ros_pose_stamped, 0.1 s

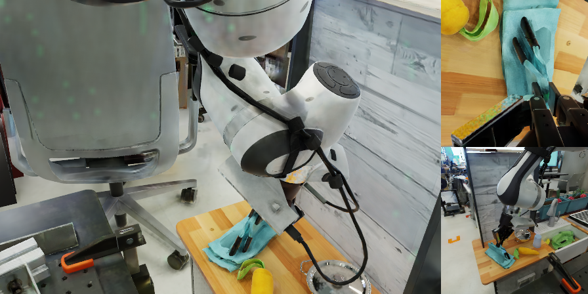R 590 235 65, -8 39 -92, -35 85 39, 9. Camera 273 -305 590, 35 78 -52, 91 -41 0
pose: {position: {x: 0.5900, y: 0.2346, z: 0.0650}, orientation: {x: 0.181, y: -0.962, z: -0.203, w: 0.001}}
gripper: {position: 0.0087}

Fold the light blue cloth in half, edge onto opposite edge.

pose: {position: {x: 0.6045, y: 0.2240, z: 0.0571}, orientation: {x: 0.188, y: -0.954, z: -0.232, w: -0.003}}
gripper: {position: 0.0000}
